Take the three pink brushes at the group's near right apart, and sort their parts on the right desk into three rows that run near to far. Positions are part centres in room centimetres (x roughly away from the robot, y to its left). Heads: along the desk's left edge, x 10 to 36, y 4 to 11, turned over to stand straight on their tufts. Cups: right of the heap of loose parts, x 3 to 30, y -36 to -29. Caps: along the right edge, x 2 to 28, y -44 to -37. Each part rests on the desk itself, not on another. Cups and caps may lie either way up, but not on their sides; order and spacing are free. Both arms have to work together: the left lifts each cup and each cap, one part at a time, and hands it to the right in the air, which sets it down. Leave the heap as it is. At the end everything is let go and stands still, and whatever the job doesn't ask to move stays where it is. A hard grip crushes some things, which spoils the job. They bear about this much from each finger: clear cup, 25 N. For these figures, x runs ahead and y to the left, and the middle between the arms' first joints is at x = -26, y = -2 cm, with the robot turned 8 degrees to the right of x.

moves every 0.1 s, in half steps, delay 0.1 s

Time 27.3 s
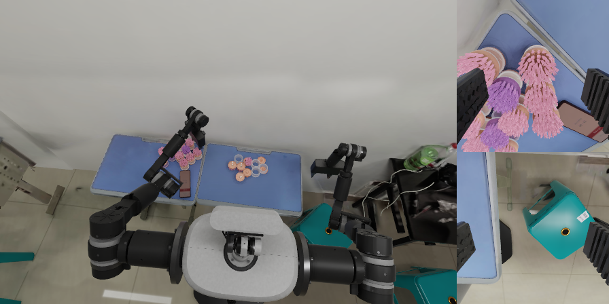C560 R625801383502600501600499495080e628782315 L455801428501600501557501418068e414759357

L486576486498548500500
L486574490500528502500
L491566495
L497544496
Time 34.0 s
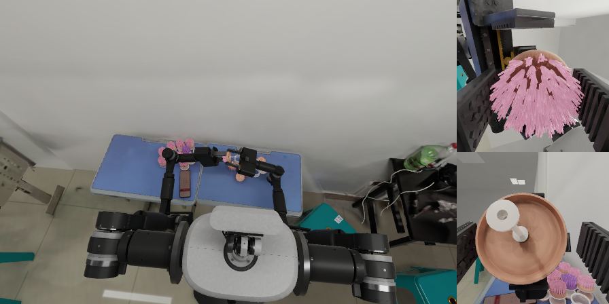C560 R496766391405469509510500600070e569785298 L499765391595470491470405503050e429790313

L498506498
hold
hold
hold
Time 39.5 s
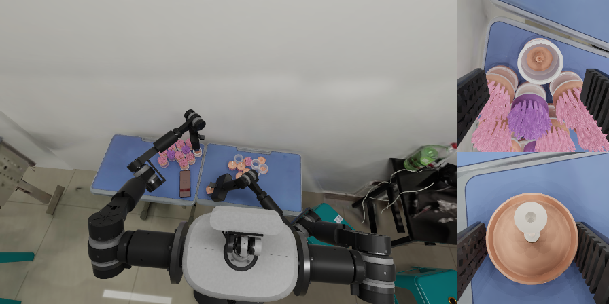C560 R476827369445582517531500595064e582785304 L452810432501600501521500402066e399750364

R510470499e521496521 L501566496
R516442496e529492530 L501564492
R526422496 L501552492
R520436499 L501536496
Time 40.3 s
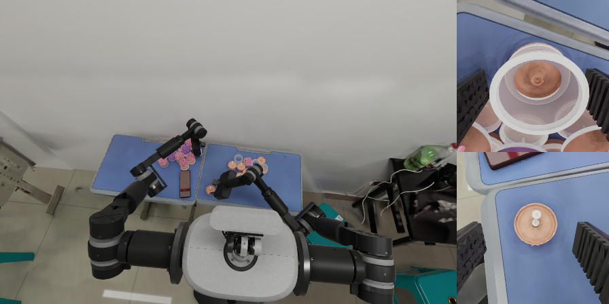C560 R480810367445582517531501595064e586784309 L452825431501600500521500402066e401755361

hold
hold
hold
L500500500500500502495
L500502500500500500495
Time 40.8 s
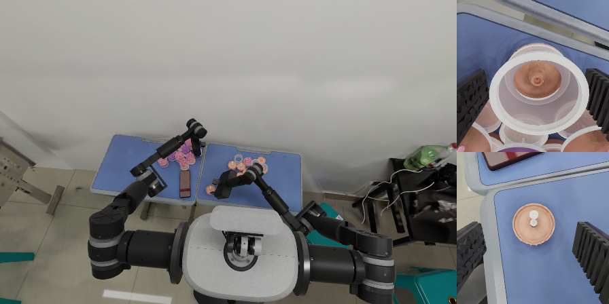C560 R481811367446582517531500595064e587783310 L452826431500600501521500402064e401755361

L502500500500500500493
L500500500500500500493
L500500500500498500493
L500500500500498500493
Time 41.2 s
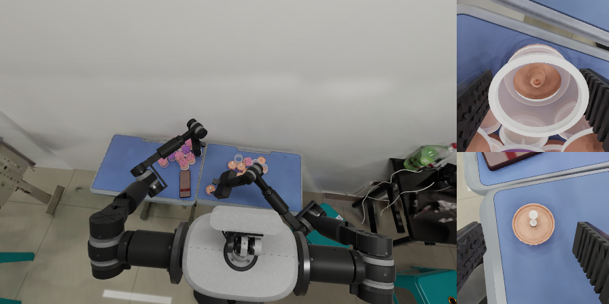C560 R481810367446582517531500595064e587783310 L452826431500600501521500402055e401755361

L500500500500500500493
L500500500500500500493
L500502500500474500493
L500504500500450500493
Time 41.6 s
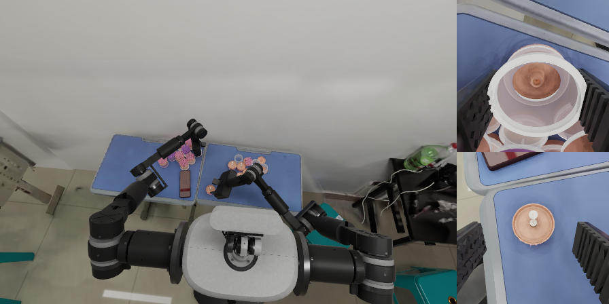C560 R481810367446582517531500595064e587783310 L452826431500600501530501405048e402755361

L504504499500428500495
L502504498498410500495
L506504497500408498506
L506504497500408498500
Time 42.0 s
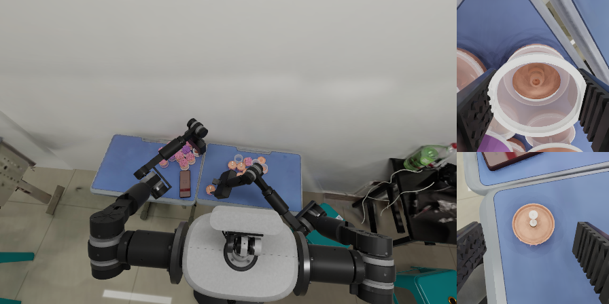C560 R481810367446582517531500595064e587783310 L452826431500600501587501451048e407759358

L505506495500408498500
L506504497500408498500e539524478
L505506495498408498500e541522480
L507506493498408498500
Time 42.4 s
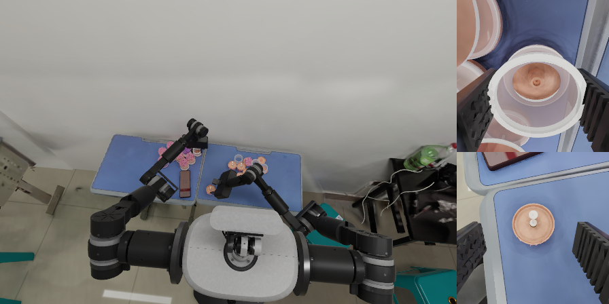C560 R481810367446582517531500595064e587783310 L451826432499600502599500514048e412763355

L507496495500438498500
L507488495500468498500
L504492497500486500500
hold
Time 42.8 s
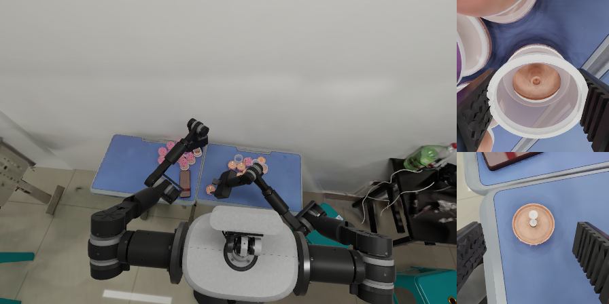C560 R481810367446582517531500595064e587783310 L452825431500600501590500545048e416764353

hold
hold
R505494503500500502506 L500482500
R509486505500500502506 L500466500
R518474509503498504500 L502434502
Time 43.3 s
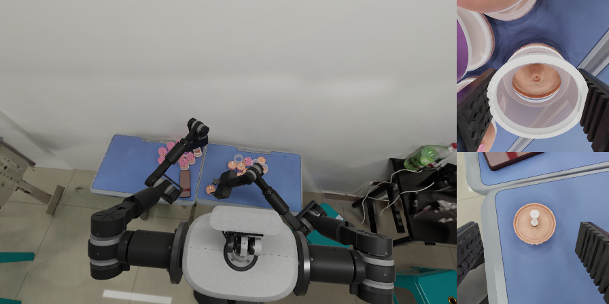C560 R481810367445582517530501595069e589784311 L452822430499600500590501544048e416764354

R524462515503498508500 L502406502500500498500
R540456522503496520500e560506511 L523404480500510474500
R549450529504494530500e583514500 L544412455499516454500
R566462537507494535500 L543440447500518443500e466544465
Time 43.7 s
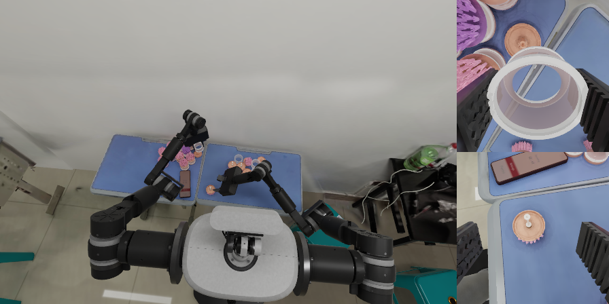C560 R488799371433572516526502597069e598785311 L458802425518598498591484538048e415765353

R568466536508492541500 L543460447502520435500e465552453
R572476536508494541500 L536468444502518435500
R572478536506494542500 L538468444504518435500
R572478534506494542500 L538468446509516436500
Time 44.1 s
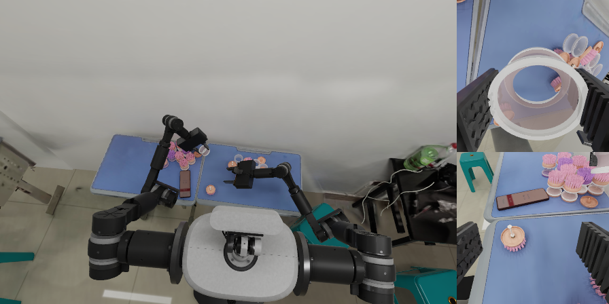C560 R500789378411544514517502599069e613789305 L468793413563578494577440522048e411775342

R570478536507494544500 L538468446509512436500
R564474539506494542500 L540468443510512434500
R557468544506496542500 L540468445512510433500
R504474540503498534500 L551470446512506433500
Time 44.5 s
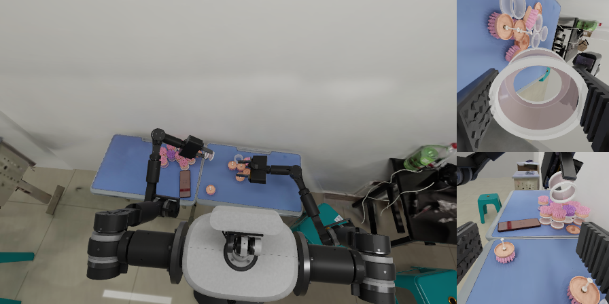C560 R515782386401512511511499599069e616791301 L477784401592538491539408507048e414785328

R453482535501498522500 L561472446512504433500e531536425
R434486520502498512500 L576480456507502450500e528526441
R437490511e441494511 L584494465502502471500
R452494503 L567496478502502486500
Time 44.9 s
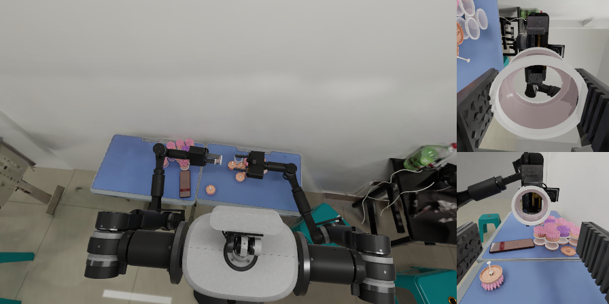C560 R504781391401502511511500599069e606791303 L492779392600502491502400499048e420791316

R464494501 L547500491e495506493
R474498502 L524498496e466506501
R480498501 L501506496
R490498501 L498504498
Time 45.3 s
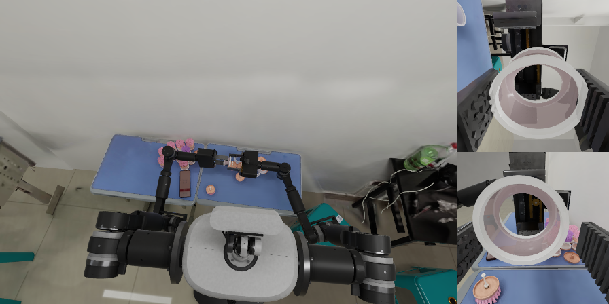C560 R498780392401501511511500599069e601790304 L498778391600500490500400499048e421792314

Le488502502
Le488500502
hold
hold
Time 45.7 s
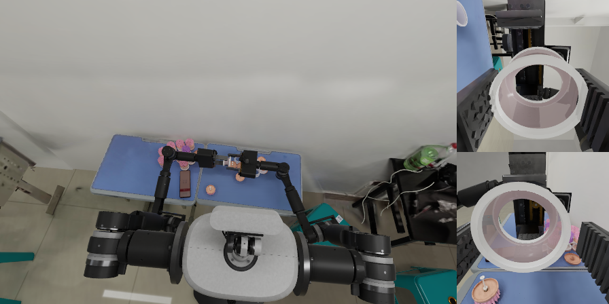C560 R498780392401501511511500599069e600790304 L498778391600500490500400499048e419792314

hold
R495490495500500500495
R490480489500500500495
R493486493500498500493
R497496496500498500493
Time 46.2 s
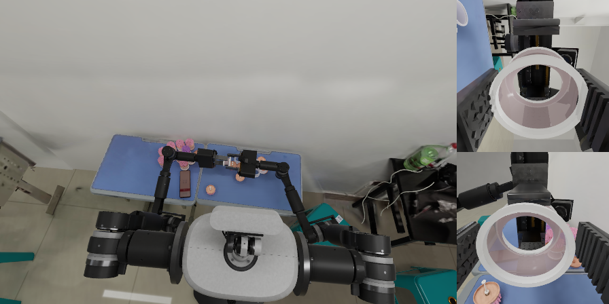C560 R497778391401501511511500599062e600790304 L498778391600500490500400499048e419792314

R500500500500500500493
R500500500500500500493
R500500500500500500493
R500500500500500500493
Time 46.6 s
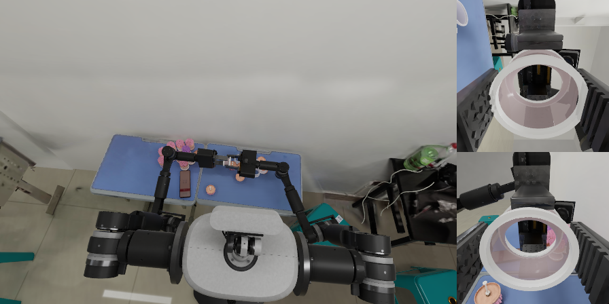C560 R497778391401501511511500599052e600790304 L498778391600500490500400499048e419792314

R500500500500500500493
R500500500500500500493
R500500500500500500493
R500500500500500500495
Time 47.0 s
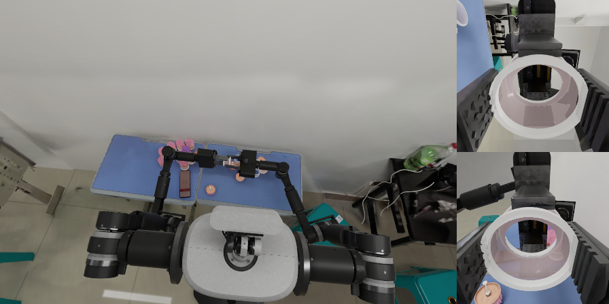C560 R497778391401501511511500599047e600790304 L498778391600500490500400499048e419792314

R500500500500500500495 L500500500500500500519
R500500500500500500506 L500500500500500500519
R520500499 L482500503500500500506e464502505
R538500496 L466500505e450502505
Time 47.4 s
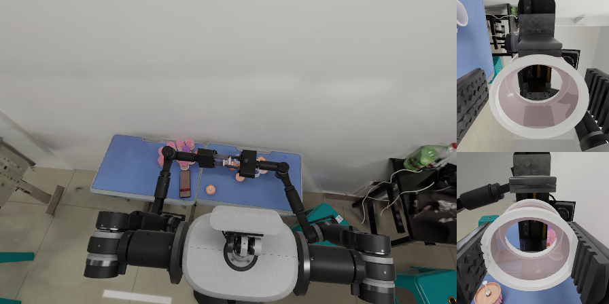C560 R497777390400501510510500600047e602790303 L498778391600499490499400499067e416792315

R573506491497502496500 L433510514508500511500
R603508487495502491500 L410512522517500516500
R616524478481502468500 L419518539535504533500
R619534472468504450500 L435526552550508549500
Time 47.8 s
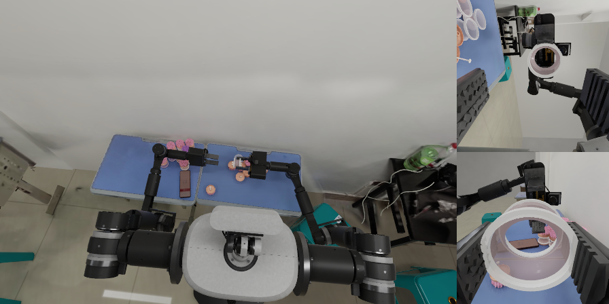C560 R516779387401512510511509599047e616790303 L482782395598515490513402486067e404789320

R613536469467508440500e618470517 L448520554554514551500
R602538466464512437500e596460530 L455518551552518553500
R597534469466518438500 L461518550550524553500
R597534469470520436500 L461518550548528551500
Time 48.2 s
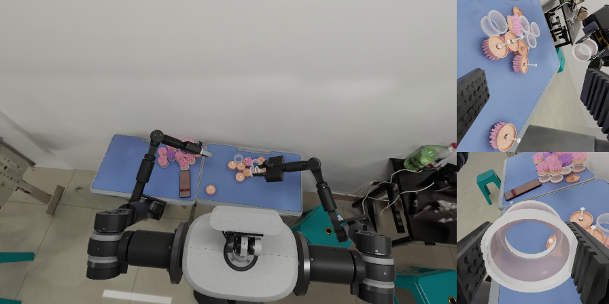C560 R538788379418557508530530591047e637783308 L473787406583555491543428446067e393779336

R597532469472522437500 L459518553542532552500
R593528470474524437500 L461516550538536553500
R592528468478528437500 L461514552536538553500
R588526469483530438500 L461516550532542554500e514430565
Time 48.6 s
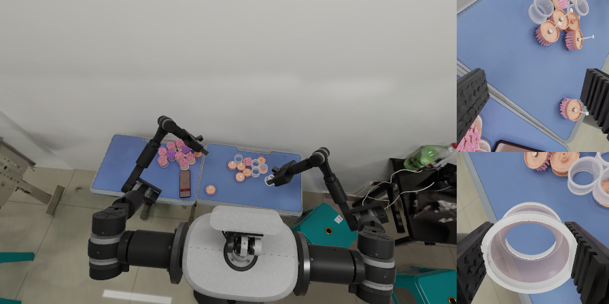C560 R559796371457590503562526574047e646773317 L464793417552585495545467417067e390765351

R584546469487530439500 L461518550524546555500e526428563
R581566472491528443500 L461520550520546554500
R547592479494518462500 L467536547515542548500
R517614489497508480500e498520476 L470556543511536543500
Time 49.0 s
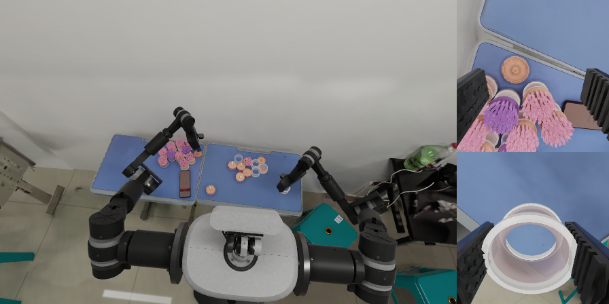C560 R576810366497600502582502558047e645770321 L454800427512599499521496402067e394752362

R508600489497504492500e504518473 L483550525504522526500
R503576491 L497538507501508510500
R501550496 L500520500
R501530496 L502506498
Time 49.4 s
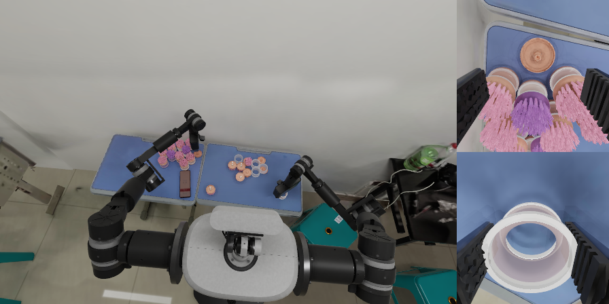C560 R576827365499600500583500556047e645773317 L452808431500600501511501401067e398748365

R502514498
R502504498
hold
hold
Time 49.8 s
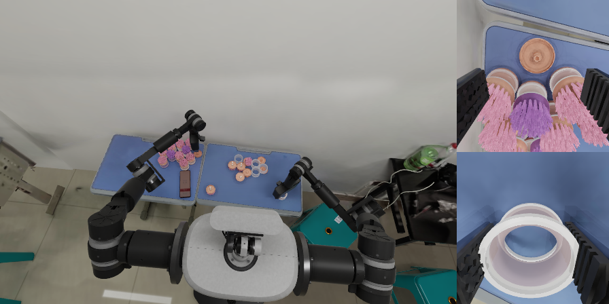C560 R576828365499600501582500557047e645774316 L452808431500600501511501401067e398749364

hold
R500502498498500498517 L500514500
R500502498498500498517 L500528500
R498484500500500500505 L500558498498496500500
R500468500 L499582496
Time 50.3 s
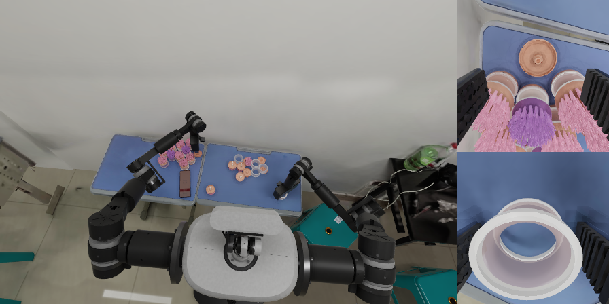C560 R577828364501600499583500556063e645773317 L452814431500600501512501401067e399751363

R500442500 L499578492498496500500
R500418502 L501566494
R499432506e505470534 L501546496
R499454506e508474527 L501528496
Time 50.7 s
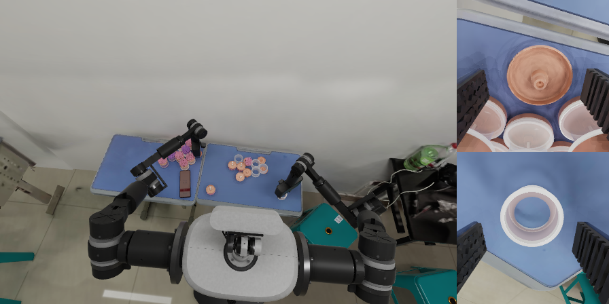C560 R576813364500600499583501556063e645770321 L452829430500600500514500401067e401755361

R503476506 L500512500
R501494504
hold
hold
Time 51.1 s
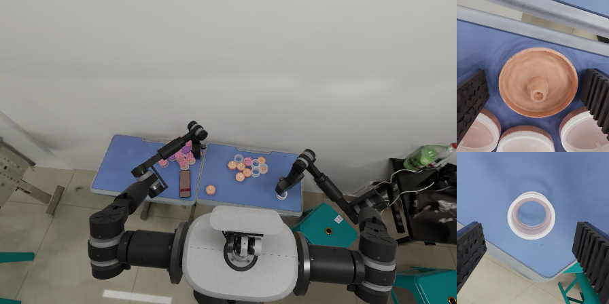C560 R576811364500600500583500556065e646768323 L452830430500600500514500401065e402755361

R500500500500500500506 L500502500500498500495
R500500500500500500506 L502504500500498500495
L500502500500500500490
L500500500500500500490
L500500500500500500490
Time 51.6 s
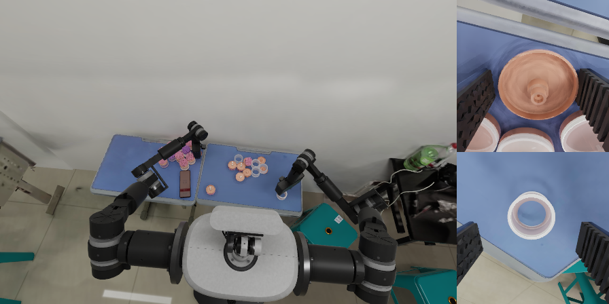C560 R576811364500600500583500556069e646768323 L452830430500600500514500401055e402756361

L500500500500500500490
L500500500500500500490
L500500500500500500490
L500500500500500500495
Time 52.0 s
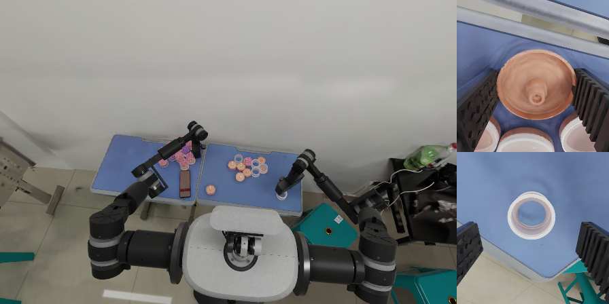C560 R576811364500600500583500556069e646768323 L452830430500600500514500401050e402756361

L500500500500500500495
R492488503 L500482500500500500495
R483476507500500502500 L500464500500500500505
R458456518502492514500e494478525 L508434489500490490500
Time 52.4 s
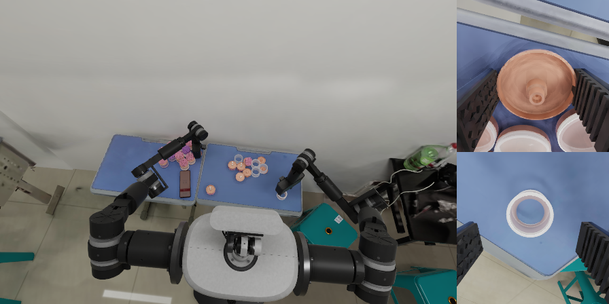C560 R576810364500600499582500557069e645767324 L453828429500600499514499401050e400756360

R441440527504486526500e494476529 L519408477499482478500
R434440534510478541500 L529420463492468461500
R424448536512472553500 L541436451486454446500
R432462532514472554500 L539450448479452442500e474572435
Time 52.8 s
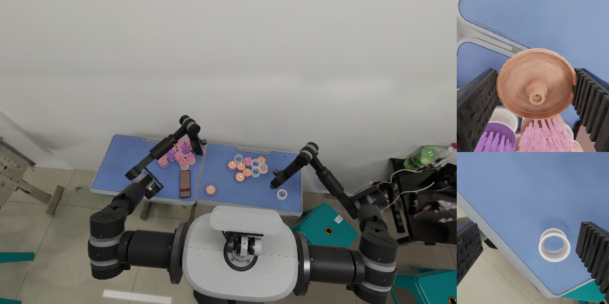C560 R559796371469595503567519571069e645766325 L461809422529596497536486408050e394761355

R432470532519474556500 L535456450475454443500e491574429
R436474530520476556500 L537456450467458444500
R433474528522476555500 L537456450463460445500
R433476528524480555500 L537454452459464443500
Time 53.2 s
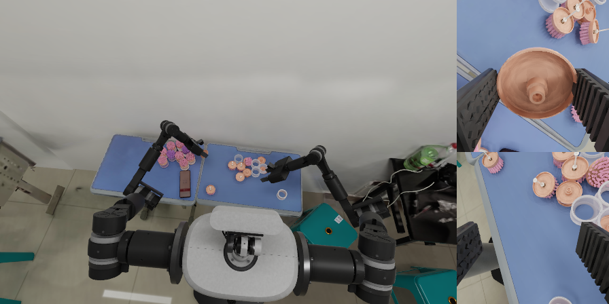C560 R544789379431572507538528588069e645773317 L468798412568573493550448431051e392775341

R431474529526482555500 L537456450457468444500
R429476527528486554500 L537454452453472446500
R425474525531488556500 L539454450449478445500
R414478523531490556500 L547452452447484445500
